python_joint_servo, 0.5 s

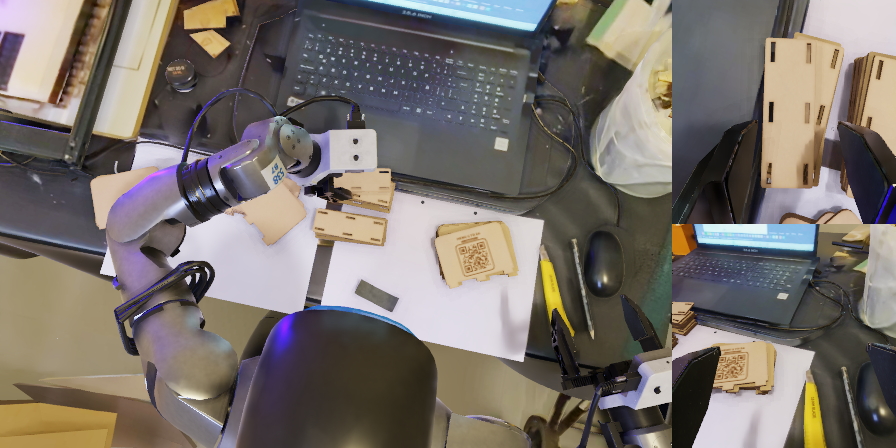R joints 12 -15 -72 -39 24 48 81, 165 -272 149, 88 39 -26, 39 -92 -6, 82. L joints -67 52 -46 -14 -34 66 -45, 283 43 60, 9 -52 -85, -97 -23 3, 46. Camera 103 27 761, 16 3 -99, 21 -98 1
right.servo_j([0.212, -0.266, -1.254, -0.679, 0.416, 0.845, 1.410])
right.gripper.move(0.082)
left.servo_j([-1.172, 0.904, -0.810, -0.238, -0.591, 1.159, -0.784])
left.gripper.move(0.046)

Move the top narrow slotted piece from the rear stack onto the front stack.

left.servo_j([-1.202, 0.894, -0.810, -0.227, -0.584, 1.155, -0.793])
left.gripper.move(0.045)
